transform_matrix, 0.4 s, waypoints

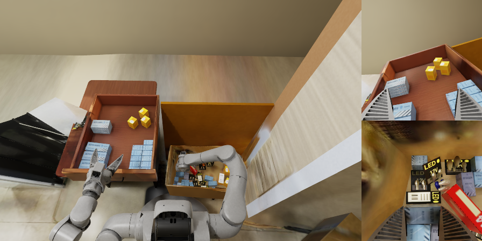R 459 -53 -327, 21 0 -98, 0 -100 0, 60. L 328 333 226, 93 0 -38, -11 -96 -26, 119. Camera -89 -10 1136, 57 -2 -82, 0 -100 2
right matrix: 0.978 -0.002 0.211 0.459 -0.001 -1.000 -0.001 -0.053 0.211 0.001 -0.978 -0.327; gripper: 0.060
left matrix: 0.361 -0.108 0.926 0.328 -0.285 -0.958 0.000 0.333 0.888 -0.264 -0.377 0.226; gripper: 0.119

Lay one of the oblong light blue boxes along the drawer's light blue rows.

right matrix: 0.968 0.144 0.204 0.482 0.134 -0.989 0.063 -0.049 0.210 -0.034 -0.977 -0.190; gripper: 0.056
